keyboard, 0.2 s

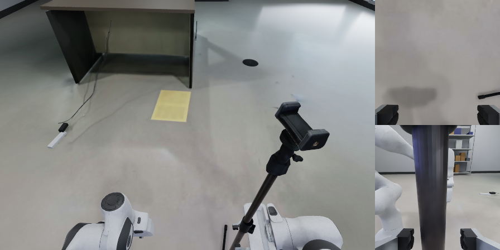R 164 719 227, -95 31 4, 4 0 100, 47. L -227 877 280, -1 100 -2, 100 1 2, 78. Camera 1190, 0 69 72, 100 0 0

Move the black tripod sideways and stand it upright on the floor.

R> d1
